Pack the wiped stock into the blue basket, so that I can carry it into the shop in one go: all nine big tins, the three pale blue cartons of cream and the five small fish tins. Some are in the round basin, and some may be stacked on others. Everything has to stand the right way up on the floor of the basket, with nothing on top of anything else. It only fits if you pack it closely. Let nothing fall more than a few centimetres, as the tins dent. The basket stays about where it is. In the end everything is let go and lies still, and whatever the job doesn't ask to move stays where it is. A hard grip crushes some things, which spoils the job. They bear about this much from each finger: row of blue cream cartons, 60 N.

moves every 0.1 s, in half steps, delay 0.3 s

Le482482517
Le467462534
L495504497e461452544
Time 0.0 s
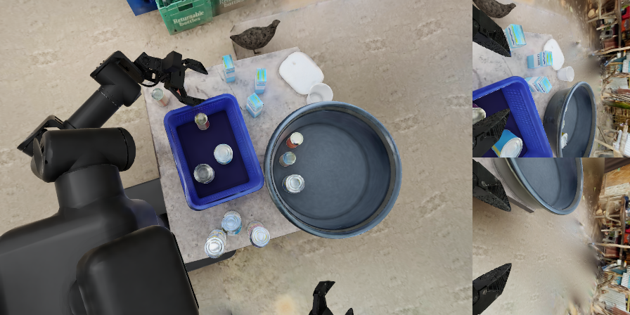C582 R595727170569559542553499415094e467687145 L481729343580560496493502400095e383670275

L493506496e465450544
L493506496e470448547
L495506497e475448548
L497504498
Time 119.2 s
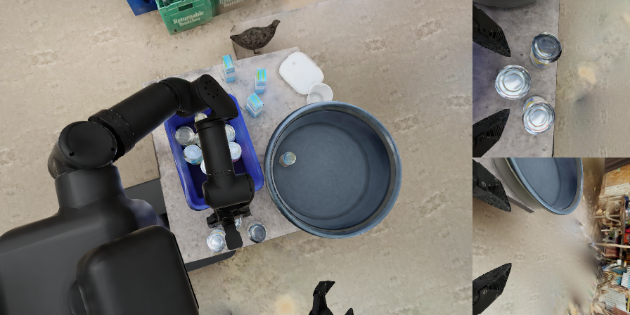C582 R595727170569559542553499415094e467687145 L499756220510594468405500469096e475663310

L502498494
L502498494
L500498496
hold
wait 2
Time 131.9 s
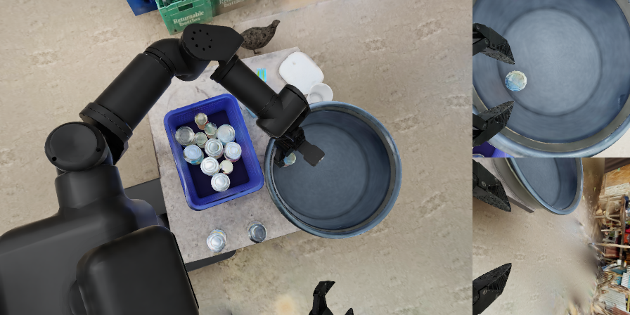C582 R595727170569559542553499415094e467687145 L554745282525594477430500428073e477638325

L501512498
L501512498500498500500
L501512498
L502512497498498499500
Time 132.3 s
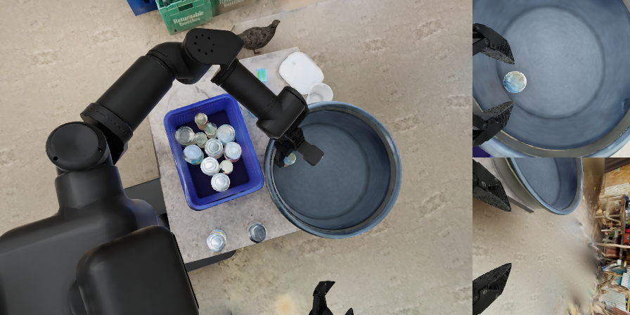C582 R595727170569559542553499415094e467687145 L555749282525594477431500427073e477640324

L502506497
hold
hold
hold
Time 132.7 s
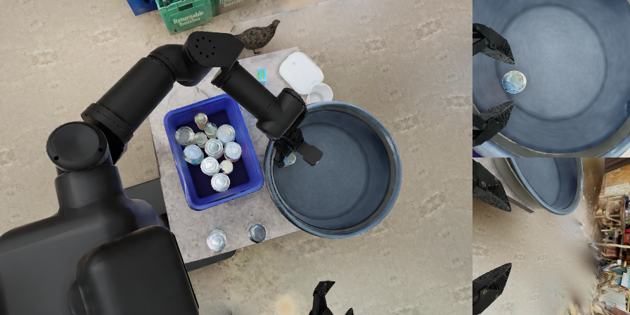C582 R595727170569559542553499415094e467687145 L555751282525594477432500426073e478641323

L504512498
L504524498
L498524499
L496520500
L497518501
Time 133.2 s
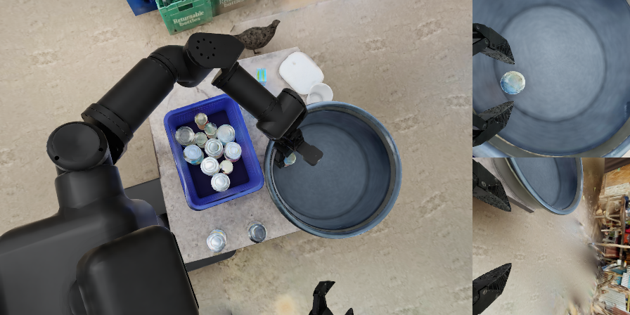C582 R595727170569559542553499415094e467687145 L556752282526594477433500426073e478642323

L498518499
L496516500
L498510499
L497510501
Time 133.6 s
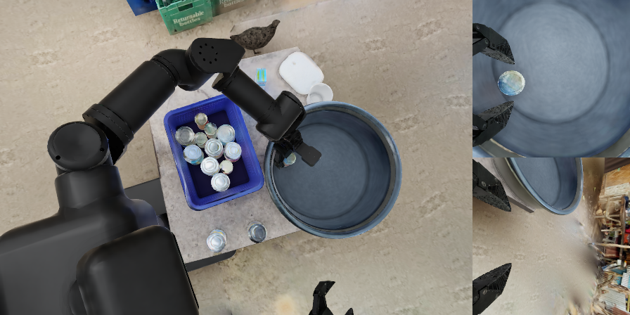C582 R595727170569559542553499415094e467687145 L556756282526594477433500426073e478644322

L498512499
L498510499
L498504499499500502460
L498500499500500500460
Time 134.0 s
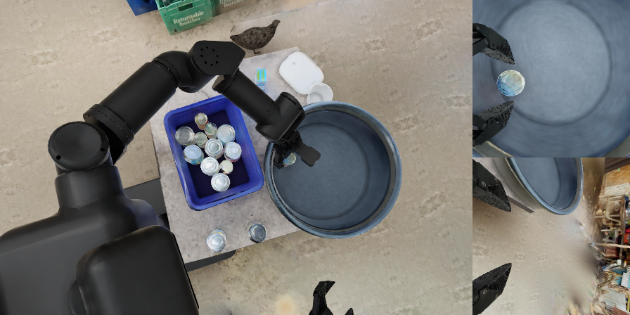C582 R595727170569559542553499415094e467687145 L556758282526594477433500426073e478645321

L500498500500500500460
L498500499500500500460
L499500502500500500460
L499500502500500500460
